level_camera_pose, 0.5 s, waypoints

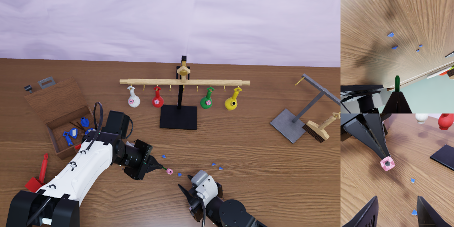R 59 709 160, -65 33 69, 73 1 69, 36. L -20 735 217, 73 69 -3, 37 -36 86, 3. Camera 849, 2 88 47, 100 -2 0
R515677290435533569573501569036 L495684304573569497537464586003

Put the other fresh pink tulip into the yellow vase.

R512675290432530567570500571036 L495684304573569497537464586000
